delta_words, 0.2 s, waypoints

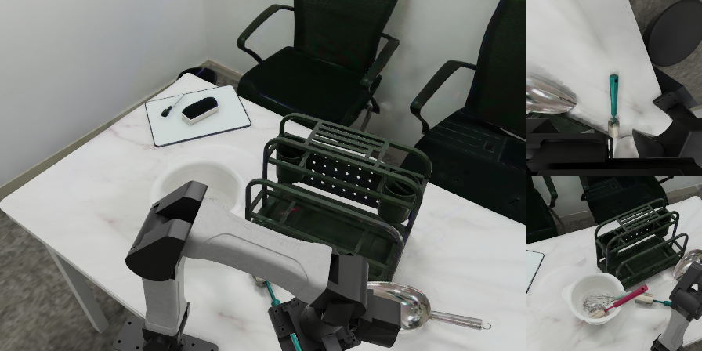R 61 752 386, -12 97 22, -93 -3 -36, 74. Camera 879, 0 72 69, 100 0 0

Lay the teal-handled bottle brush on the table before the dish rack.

done
